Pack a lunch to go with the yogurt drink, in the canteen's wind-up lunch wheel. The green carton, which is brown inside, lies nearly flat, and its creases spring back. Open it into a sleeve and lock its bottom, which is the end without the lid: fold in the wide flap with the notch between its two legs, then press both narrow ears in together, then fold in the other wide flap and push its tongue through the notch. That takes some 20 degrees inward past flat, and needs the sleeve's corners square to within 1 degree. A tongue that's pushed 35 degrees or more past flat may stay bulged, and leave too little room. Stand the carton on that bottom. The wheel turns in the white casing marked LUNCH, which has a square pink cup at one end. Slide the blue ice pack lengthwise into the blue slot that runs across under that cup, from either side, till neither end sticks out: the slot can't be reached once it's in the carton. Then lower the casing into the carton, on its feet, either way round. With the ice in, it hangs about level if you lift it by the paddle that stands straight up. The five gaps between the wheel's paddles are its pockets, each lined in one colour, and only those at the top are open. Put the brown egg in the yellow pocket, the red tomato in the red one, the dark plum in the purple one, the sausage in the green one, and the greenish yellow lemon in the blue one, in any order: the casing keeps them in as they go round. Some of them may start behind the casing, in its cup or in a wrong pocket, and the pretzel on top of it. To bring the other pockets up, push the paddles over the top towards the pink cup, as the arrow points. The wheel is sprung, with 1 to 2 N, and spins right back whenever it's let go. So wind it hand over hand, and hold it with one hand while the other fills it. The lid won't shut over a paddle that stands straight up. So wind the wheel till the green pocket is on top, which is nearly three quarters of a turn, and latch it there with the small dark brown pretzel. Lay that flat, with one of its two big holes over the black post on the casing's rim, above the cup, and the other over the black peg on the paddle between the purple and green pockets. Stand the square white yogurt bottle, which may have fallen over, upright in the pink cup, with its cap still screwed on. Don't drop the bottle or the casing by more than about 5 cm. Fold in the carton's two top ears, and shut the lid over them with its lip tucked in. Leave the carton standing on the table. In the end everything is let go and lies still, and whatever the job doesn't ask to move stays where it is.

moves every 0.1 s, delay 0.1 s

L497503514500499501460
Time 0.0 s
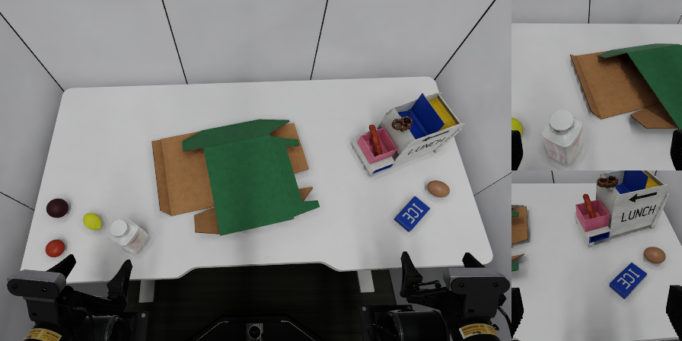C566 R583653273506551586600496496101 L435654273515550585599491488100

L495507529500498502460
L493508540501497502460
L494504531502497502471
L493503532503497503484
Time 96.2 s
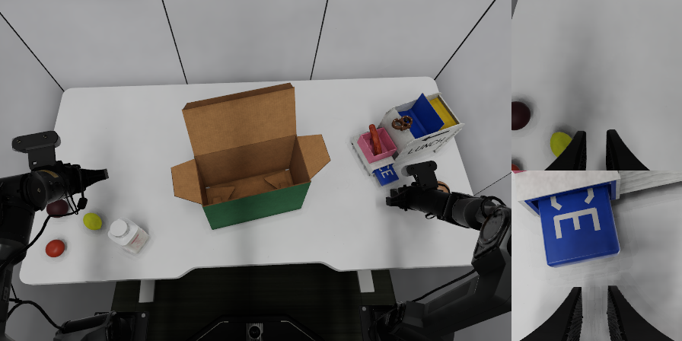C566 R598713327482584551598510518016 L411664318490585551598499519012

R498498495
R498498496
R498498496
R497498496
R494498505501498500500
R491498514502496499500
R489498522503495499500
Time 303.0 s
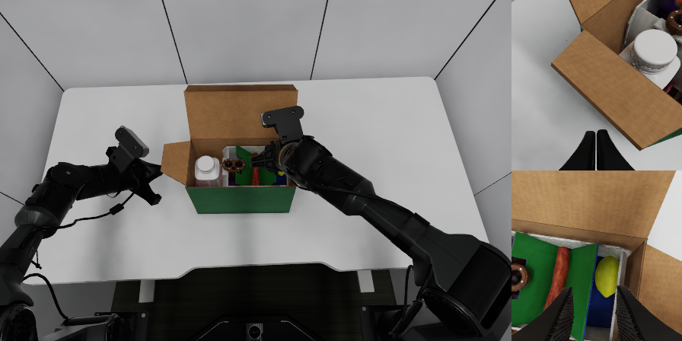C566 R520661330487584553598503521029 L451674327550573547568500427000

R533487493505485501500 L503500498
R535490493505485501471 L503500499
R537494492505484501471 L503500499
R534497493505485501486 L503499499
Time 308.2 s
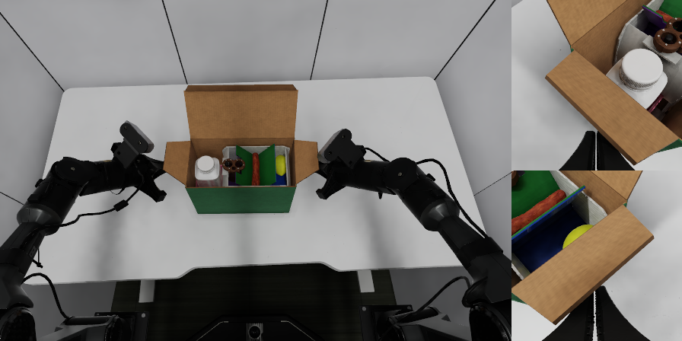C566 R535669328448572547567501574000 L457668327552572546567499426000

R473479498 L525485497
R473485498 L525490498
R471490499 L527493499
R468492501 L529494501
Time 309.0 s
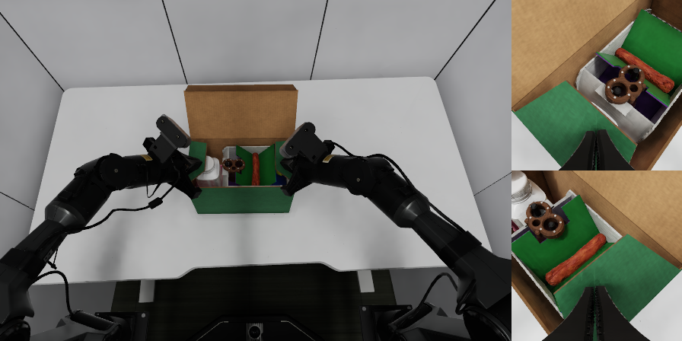C566 R518666326448572545567501574000 L475666327552572545567499425000

R487514502 L510519500
R494510500 L504512499
R499485499 L501486499
R501463500499500500500 L500464498
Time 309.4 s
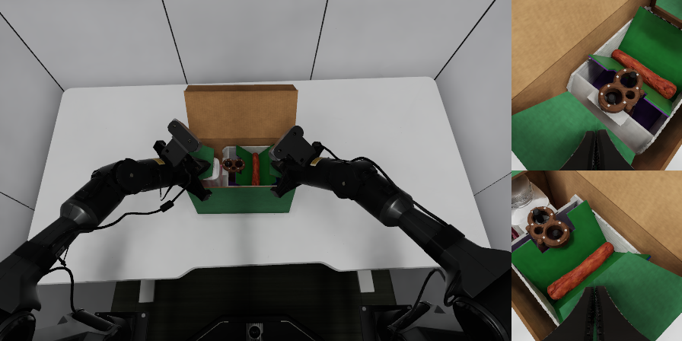C566 R514669327448572546567501574000 L478669327552572546567499426000

R510463511501497502500 L500467498
R520470522504494504500 L498479499
R525482527505493504500 L498492498
R523486531505492505500 L498497499
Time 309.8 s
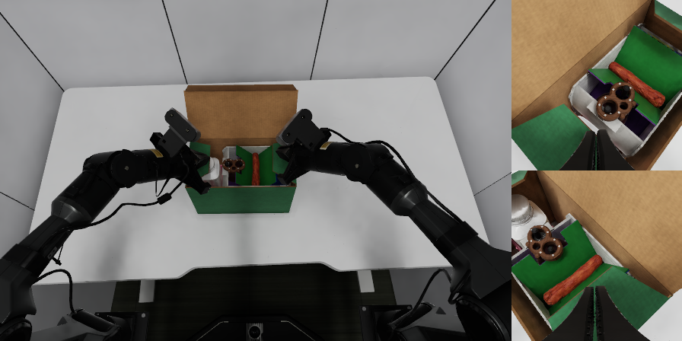C566 R519659333444569546564501577000 L478662327551573545567498426000

R521489533505491506500 L499496500
R520490533505491506500 L499496500
R517490534504491506500 L500492491503494501500
R514491536504491506500 L502488482504489501500
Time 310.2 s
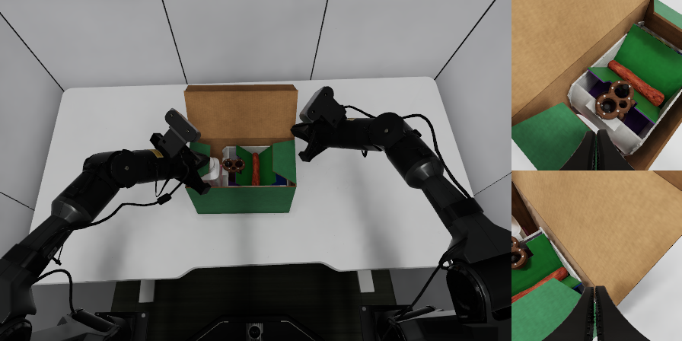C566 R527657345436563544558501582000 L478661326551574545568497427000

R512491536504491506500 L501486478505485502500
R508492537504491507500 L500485478506483502500
R504492538504491507500 L500484478507482501500
R501493537504491507500 L500484480507483501500
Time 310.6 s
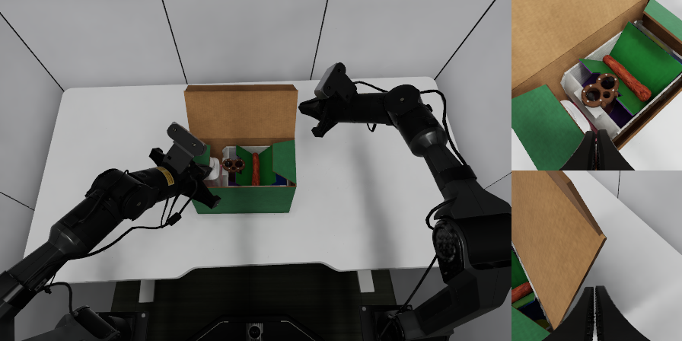C566 R530656359429557541551501586000 L480657317540574555579503439000

R486493526504491506500 L499486479506483501500
R475494515504491506500 L498487480505484501500
R470494507504492506500 L498488482505485501500
R471493503503493505500 L498488486505488500500
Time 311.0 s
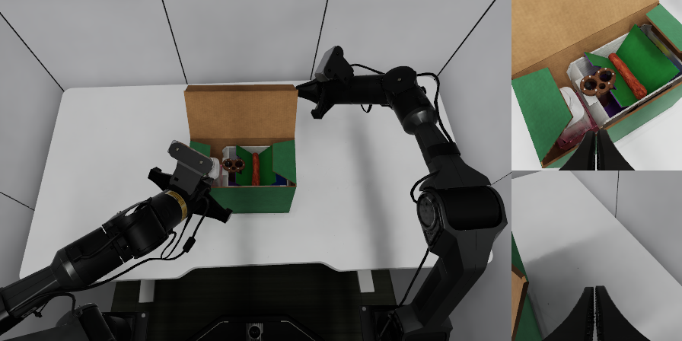C566 R525656368423551538545501589000 L481654309527573563588509453000

R481494500502495504500 L498487488505489500500
R490494499501497502500 L500486490505491499500
R495494498 L500487492505492499500
R497494498 L500489494504493500500
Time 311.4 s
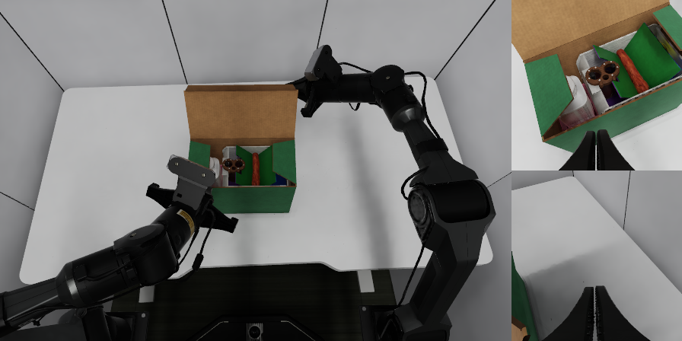C566 R521656369421548537543501591000 L481651304519571568592511463000

R497495497 L501491495504494500500
R497495497 L501493495504494500500
R497496497 L501493495504495500500
R497496497 L501492496504495500500
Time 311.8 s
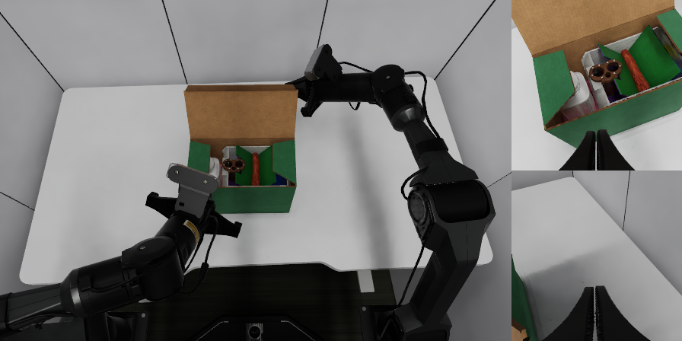C566 R521656369421548537542501591000 L481650302515570570594512469000

R497496497 L501493499503496500500
R497496497 L501494501503498500500
R497496497 L501495503503499500500
R497496497 L501496503503500500500
